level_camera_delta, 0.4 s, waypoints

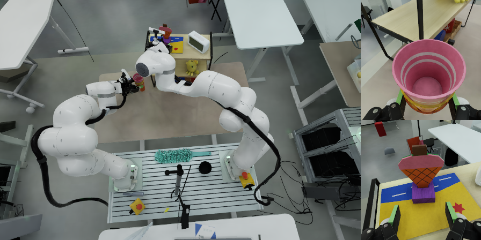R -116 791 788, 22 43 88, 97 0 -24, 80. L -301 1022 663, 73 49 48, 56 -1 -83, 61. Camera 1176, -1 93 35, 100 2 0

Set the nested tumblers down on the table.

R501499499500500500499 L499556482501490499460
